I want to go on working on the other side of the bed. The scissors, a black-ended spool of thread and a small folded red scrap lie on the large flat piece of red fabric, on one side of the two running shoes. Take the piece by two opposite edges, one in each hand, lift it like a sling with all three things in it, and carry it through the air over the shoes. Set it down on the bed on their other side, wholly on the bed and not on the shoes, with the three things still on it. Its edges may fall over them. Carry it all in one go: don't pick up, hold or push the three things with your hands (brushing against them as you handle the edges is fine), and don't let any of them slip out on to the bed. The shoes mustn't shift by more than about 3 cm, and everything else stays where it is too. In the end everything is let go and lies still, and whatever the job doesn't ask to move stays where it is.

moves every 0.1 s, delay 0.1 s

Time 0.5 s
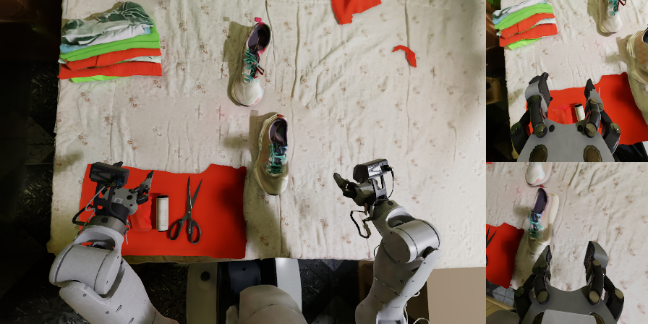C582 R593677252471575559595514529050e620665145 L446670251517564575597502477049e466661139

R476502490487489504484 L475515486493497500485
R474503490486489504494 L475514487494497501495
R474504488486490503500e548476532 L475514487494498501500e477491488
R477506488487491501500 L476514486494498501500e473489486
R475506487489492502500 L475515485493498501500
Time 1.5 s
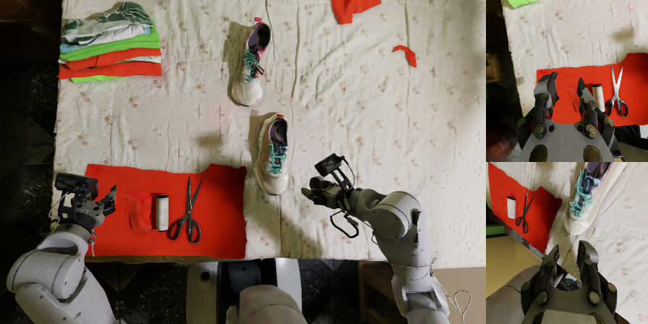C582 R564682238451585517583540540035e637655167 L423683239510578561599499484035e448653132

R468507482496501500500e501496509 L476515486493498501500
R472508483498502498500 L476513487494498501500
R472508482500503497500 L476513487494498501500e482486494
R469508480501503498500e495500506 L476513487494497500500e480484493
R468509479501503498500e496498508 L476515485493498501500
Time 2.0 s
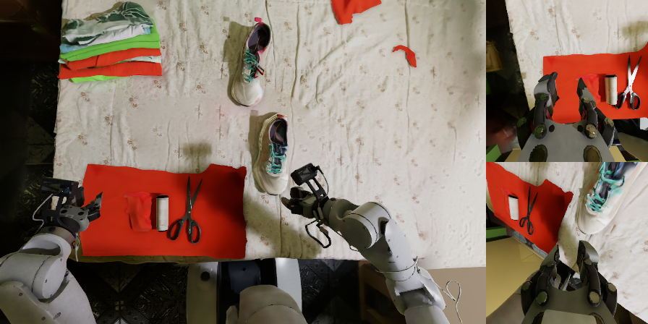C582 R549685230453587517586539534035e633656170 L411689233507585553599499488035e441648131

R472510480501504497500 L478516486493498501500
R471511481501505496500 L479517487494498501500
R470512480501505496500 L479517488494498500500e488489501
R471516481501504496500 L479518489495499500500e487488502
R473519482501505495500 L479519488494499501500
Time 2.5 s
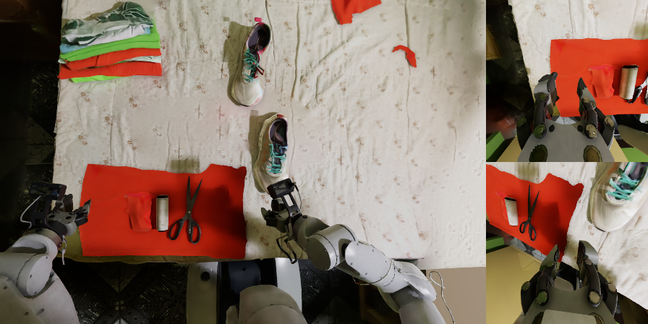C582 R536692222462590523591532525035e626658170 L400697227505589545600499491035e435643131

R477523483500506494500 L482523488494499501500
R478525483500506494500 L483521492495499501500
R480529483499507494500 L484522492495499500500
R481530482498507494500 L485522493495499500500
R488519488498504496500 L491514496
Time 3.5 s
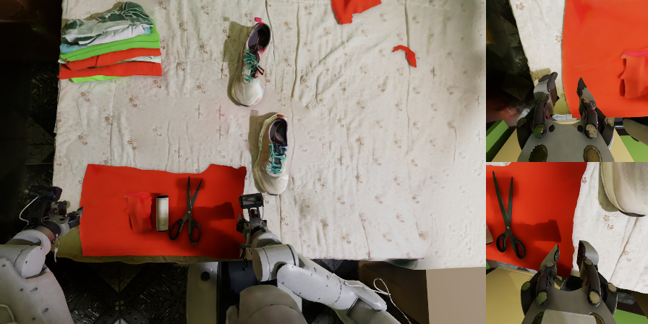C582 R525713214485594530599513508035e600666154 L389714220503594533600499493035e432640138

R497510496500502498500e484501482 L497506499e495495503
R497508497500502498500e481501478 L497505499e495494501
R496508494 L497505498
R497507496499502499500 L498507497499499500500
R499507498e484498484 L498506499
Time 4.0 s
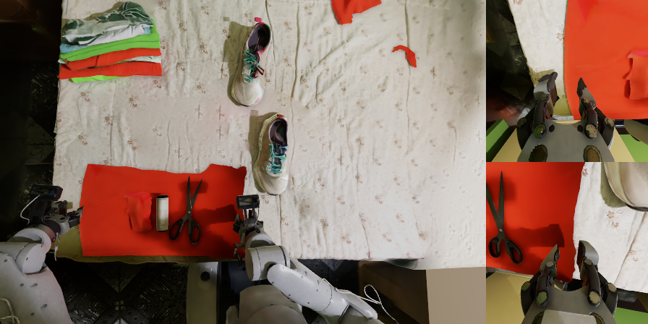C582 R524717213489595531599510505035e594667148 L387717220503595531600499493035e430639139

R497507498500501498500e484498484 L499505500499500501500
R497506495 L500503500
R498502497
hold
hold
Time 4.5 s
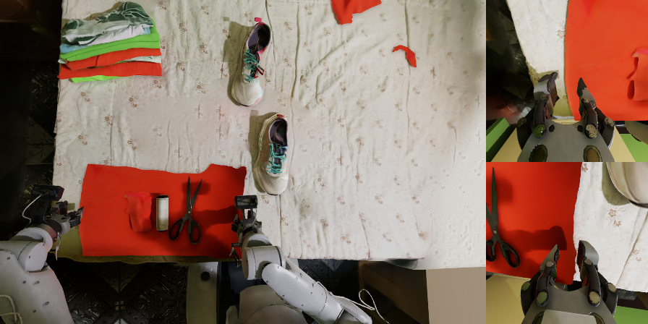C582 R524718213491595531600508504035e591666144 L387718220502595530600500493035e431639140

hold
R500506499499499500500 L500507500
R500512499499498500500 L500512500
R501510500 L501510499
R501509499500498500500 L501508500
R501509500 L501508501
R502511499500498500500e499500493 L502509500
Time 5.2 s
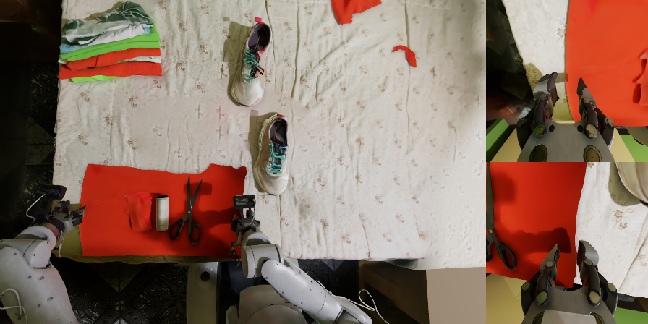C582 R523722212490595530599509507035e591666144 L387723220502595531600500493035e431640141

R502509500e498500494 L501507500
R501505498 L500504500e496496501
R500504499500499500500 L501504500e496496501
R500506500 L499505498
R501508500499498500500 L500507498
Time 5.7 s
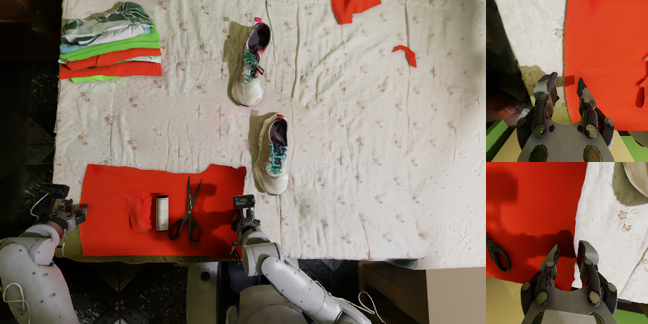C582 R523725212489595531599508509035e591666142 L387726220502595531600500493035e431639143

R501506499 L500505500
R501502501e498500497 L501502501
R502501501
R500501500
hold
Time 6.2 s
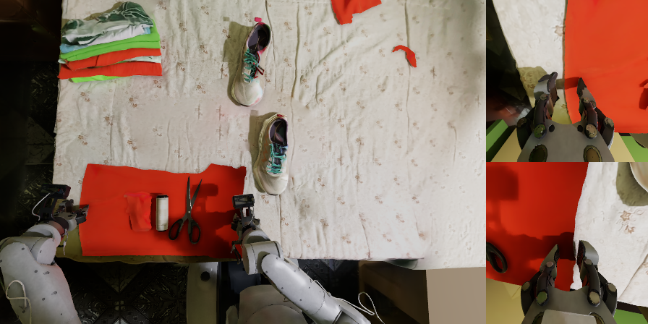C582 R524727212489595529599509510035e590666142 L387727220502595531600500493035e431639143

hold
R500500500500500500466 L501501499500500499465
R500500500500500500466 L501501499500500499465
R500501500500500500477 L499501498499500500478
R497500497500499501491 L505502501500501499493
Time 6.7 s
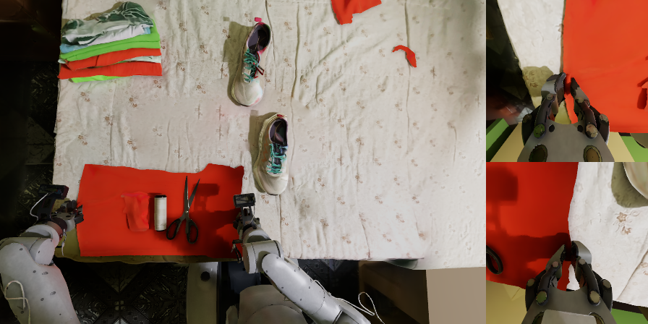C582 R524727213490595530599508510010e590666142 L386727220501595530600501494008e431639143

R497500497500499501491 L505501501500501499493
R497500497499499501491 L505501501500501499493
R497500497 L505501501
R497500497 L505501501
R497500497 L505501501
R497500497 L505501501
R497500497 L505501501
R497500497 L505501501
R497500497 L505501501
R497500497 L505501501
R497500497 L505501501
R497500497 L505501501
R497500497 L505501501
R497500497 L505501501
R497500497 L505501501
R494492498499499503491 L509493501501500498493
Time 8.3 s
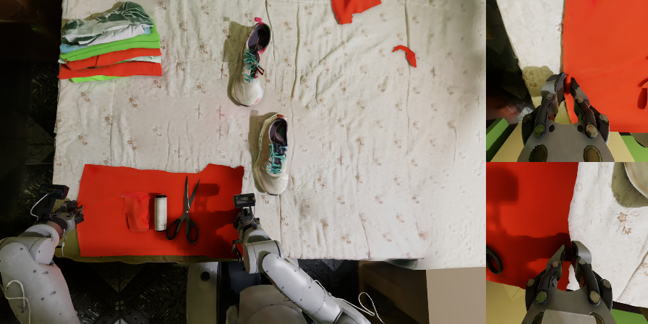C582 R524727213489595530599508510010e591666141 L386727220501595530600501494008e430639142

R491484499499499506491 L513486501501500497493
R486471501499498510491 L518475501501500496493
R482463501498498513491 L524469501501500495493
R479458502498498515491 L528467501501501494492
R478458501499498515491e494499494 L530469500501502494492
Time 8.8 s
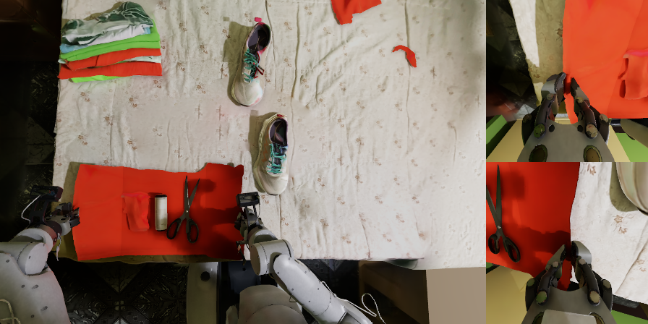C582 R522715215476593528597522510010e592666141 L390712219503596529600498497008e430638136

R482466500499498513491e493498494 L527476500501502494492
R486474498498498510491 L523483499501501495493
R493488498498499505491 L515493499500501497493
R497497498 L508500498e498496496
L505503498e497496497
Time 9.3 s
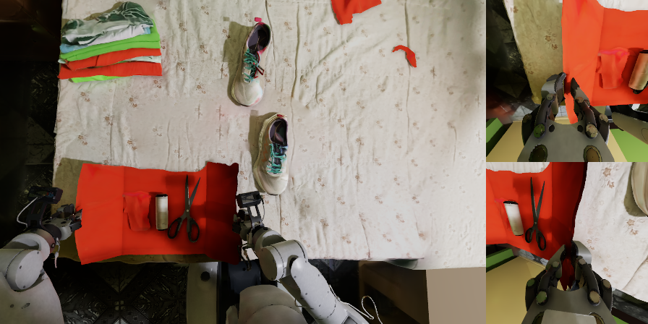C582 R516704215463589526593535512010e590666140 L397704219507595530600494496008e429637132

L505503498
L505503498
L505503498
L505503498
L505503498
L504503498
L504503498
L504503498
L504503498
L504503498
R499493500500500502492 L508497498500500497493
R498487501500499504492 L511491498500500496493
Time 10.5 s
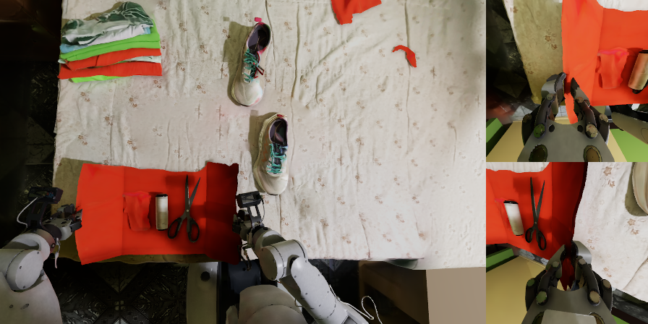C582 R516704215462589526593536512010e590666140 L397703219508595531600493496008e428635131

R497478503499499507492 L514482498500500496493
R498473506499500509492 L514476498500499496493e490484490
R498465510500500511492 L515467501500499496493e486477489
R499460511500500512492e507502515 L516462500500499496493
R503457515500501512492e510502520 L520460503500500495493
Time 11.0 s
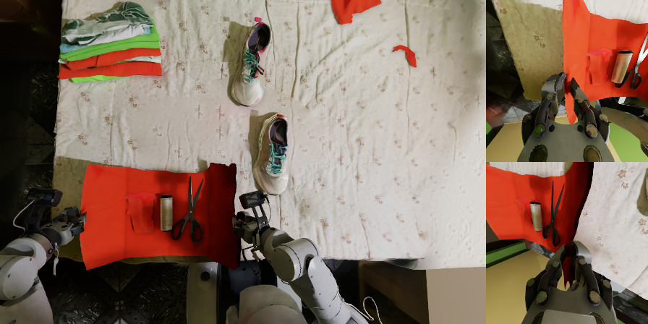C582 R513690215446581521584553513009e591666142 L406690219516594530599484498008e424629128

R509458519500501510492 L522460506501500494493e488479497
R515460522500502509492 L523460512501500495493e485474501
R519461524501502508492 L523464513500500495493
R524464526501503507492e536500538 L526467518500500495493
R531469530502503504492 L527467523501500495493e486474514
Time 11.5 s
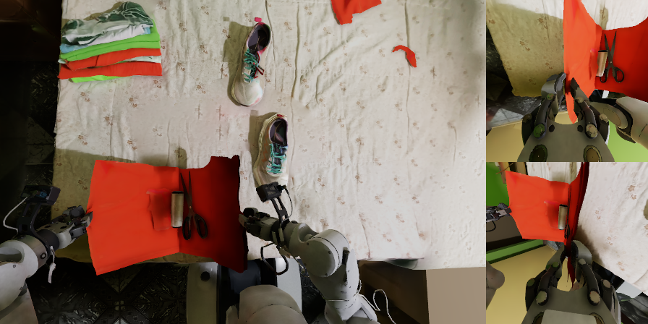C582 R518671222432571518573567510009e597666153 L419673223527592529596472500008e420620129

R535471532503503502492 L529467525502501494493e484467515
R534470530502503503492e538490534 L526471522500501495493
R535470530502503503492 L527473522500501495493
R536471532503504502492 L527470524501501495493
R535470530502504503492 L528469524501501495493e490452520
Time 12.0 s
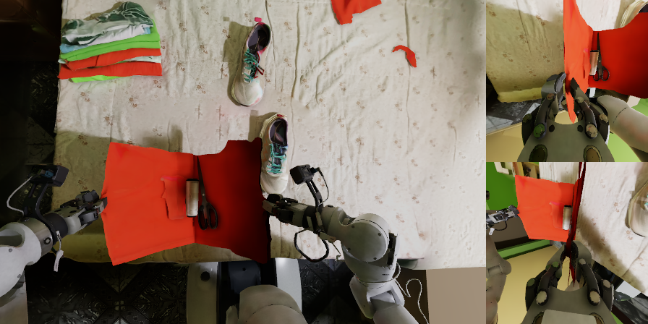C582 R533658233428566519569572509009e614662168 L434658235537588530592461499008e415606138

R534470530501504503492e531484524 L527470524500500495493e492443522
R534471530501504503492 L523473521499500497493
R533472529502504503492 L530476522498501495493e505529529
R528474524502503503492 L524479518499501497493e506566525
R525477522502503502492e522484515 L523480516499500495493e506585522
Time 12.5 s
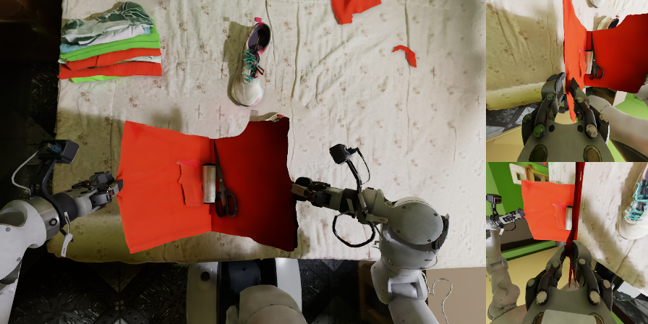C582 R546645244423561521563577506009e624656177 L446646245544585530589454498008e413584148

R521482519501503501492e521484512 L523479517500500494493e507583523
R519486517501503500492 L523479517500500494493e508580524
R512491511502503500492 L518486512500500495493e508577520
R506495507 L511493506500500497493e507574515
R503497504e505497501 L504499501e507570510
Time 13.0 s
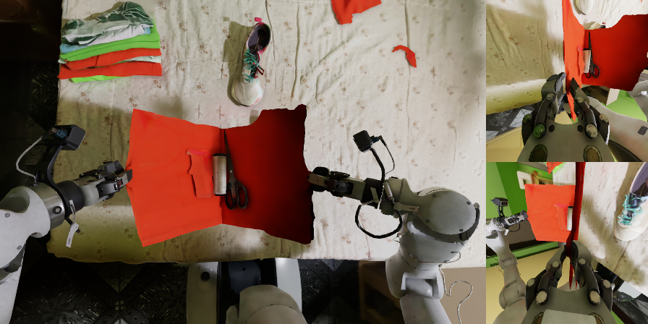C582 R552640249422559522561579505009e630651180 L452640250548582531586449499008e413588152

R503497503e505496502 Le507569509
R503498503 Le507569509
R502498503 Le507569509
R501498502 Le507569509
R501498502 Le507569509
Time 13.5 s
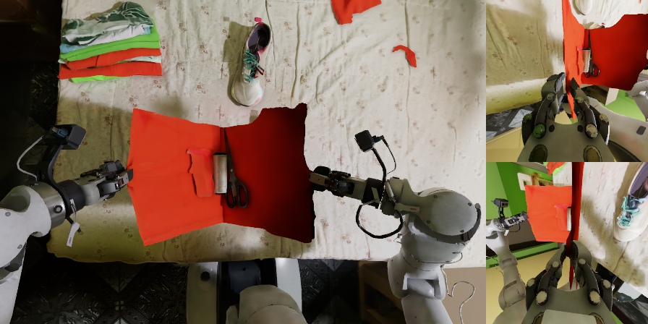C582 R553639249423559523562579505009e631651180 L452640250548582531586449499008e413588152

Le507569509
Le507569508
Le507569508
Le507569508
Le507569508
R500501500500498500492 L500500496500499498493
L500499492500498496493
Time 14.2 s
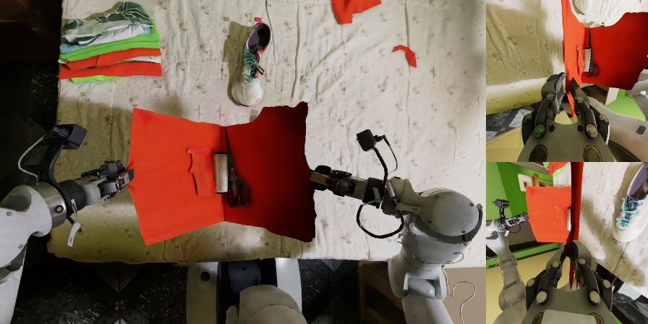C582 R553639250423559523562578506009e632650181 L453639249549582530586449499008e413588151

R500500499500497500492 L499499488500496493493
R500500499500495500492e516488506 L499499485501496491493
R500500500500494500492e519484507 L498500482501495491493
R504503502500496498492 L498501483500495491493
R501501501500497499492 L499500489500497494493
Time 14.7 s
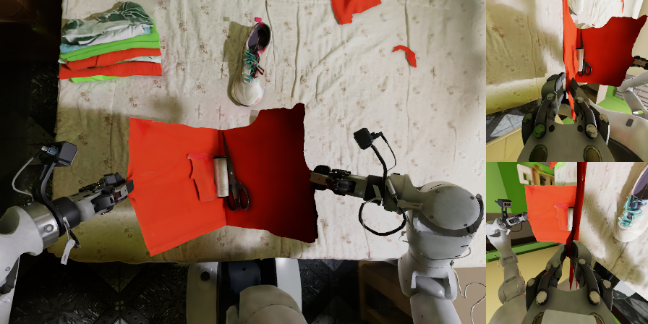C582 R553639249421559518561578510009e636647182 L453638242558573535577437504008e412589142

R500501499500497500492 L499501491500497495493
R500500499500497500492e514488504 L500500491501497495493
R500500499500497500492e517485504 L498501491500497496493
R503502502 L499500493500498496493e501511490
L499500496e500511493
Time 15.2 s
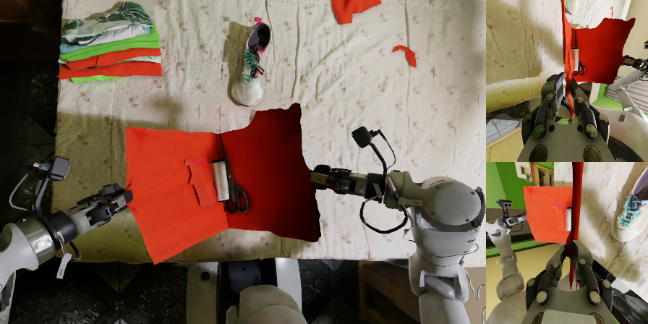C582 R553639249421560516562578512009e640643184 L452639237562569537572431508008e412590136

R499499499500497501492e513487503 L500497497501499497493
R500499500500497501492e516484504 L501496496502498497493
R503502501 L500498494501498496493
L499499497
hold
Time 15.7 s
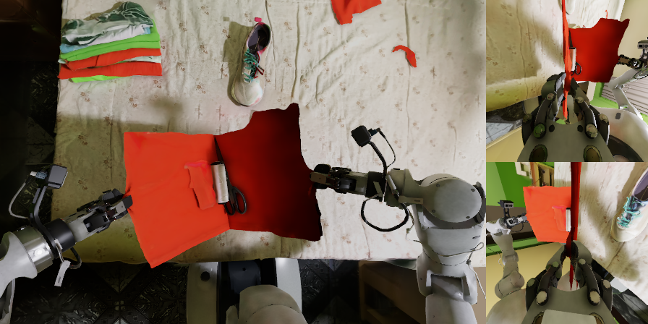C582 R553639249421559514561578514009e643640184 L452638235565566539568428508008e413593133

Re508490502
Re507491502
R501501501
hold
hold
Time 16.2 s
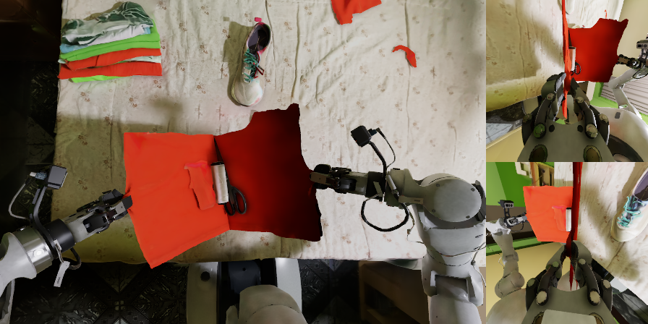C582 R553639249421559514561578514009e645638185 L452638235565566539568427508008e413594132

Le501513498
Le502528499
L501497502e504536501
L502498502e506540503
L502502500e508544506
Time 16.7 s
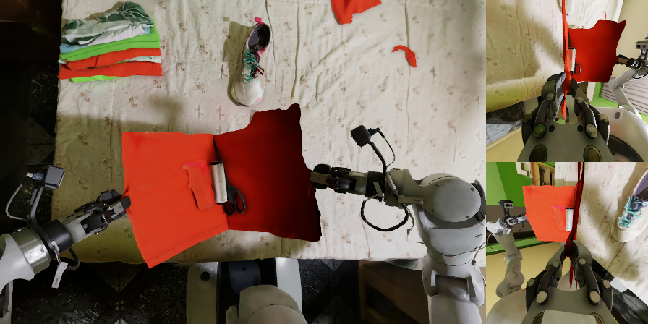C582 R553639250420559514561578514009e645638185 L452637236565565540568427507008e414603132

L503506499e511548508
L505509498e514552512
L507506500e518556517
L508503501e517549517
L508500503
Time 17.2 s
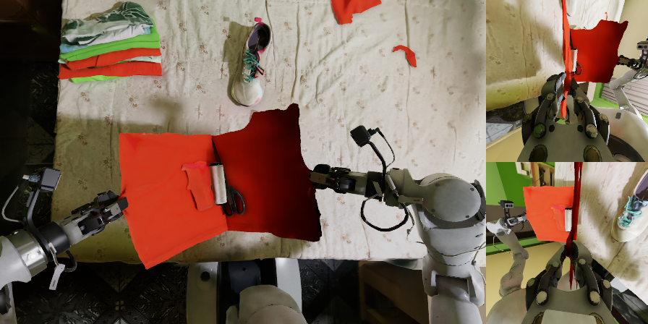C582 R553639249420559513560578514009e645638185 L450638235564566540569428509008e416614133

L508499503
L505501502
L505503501
L505503501
L505503501
